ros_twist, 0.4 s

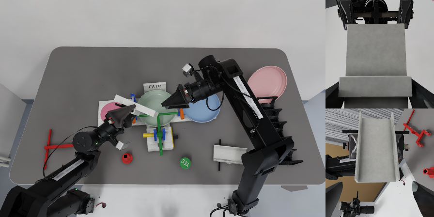R 297 -14 322, -33 90 -28, 34 -16 -93, 85. L 295 92 305, 54 -78 31, 33 -14 -93, 68. Camera 16 7 896, 43 -1 -90, 1 -100 1

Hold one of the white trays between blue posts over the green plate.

right_twist: {linear: {x: -0.008, y: 0.021, z: -0.008}, angular: {x: 0.03, y: 0.02, z: -0.01}}
right_gripper: {position: 0.085}
left_twist: {linear: {x: 0.000, y: 0.001, z: 0.000}, angular: {x: 0.00, y: -0.01, z: 0.01}}
left_gripper: {position: 0.026}
